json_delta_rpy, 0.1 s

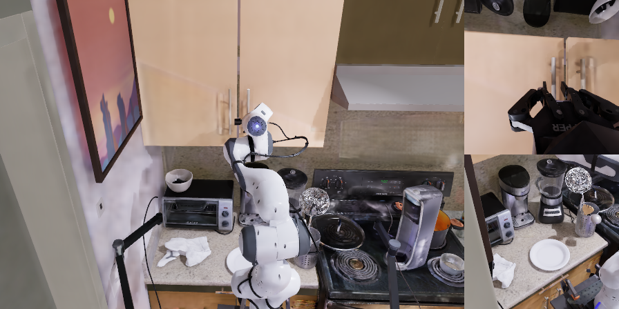R 540 96 736, 93 11 -36, -12 99 0, 36. Camera -934 46 1397, 87 7 -49, 8 -100 0

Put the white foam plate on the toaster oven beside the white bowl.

{"arm": {"position": {"x": -7.7, "y": 1.4, "z": -13.3}, "rotation": {"roll": -1.5, "pitch": 1.7, "yaw": 0.0}, "grip": 0.43}}
